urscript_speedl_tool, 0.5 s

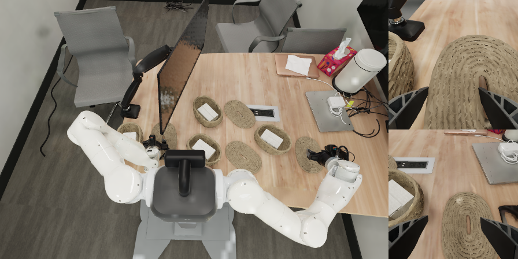R 651 1057 416, 2 71 71, 100 1 -4, 75. L -208 1133 509, -5 68 73, 100 1 6, 69. Camera 1204, 1 89 46, 100 -1 0

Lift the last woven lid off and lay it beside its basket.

speedl(in_tool([0.000, 0.000, 0.000, 0.00, 0.00, 0.00]), a=5) # right
rq_move(19) # right
speedl(in_tool([-0.059, 0.016, 0.037, -0.02, -0.04, -0.01]), a=5) # left
rq_move(77) # left
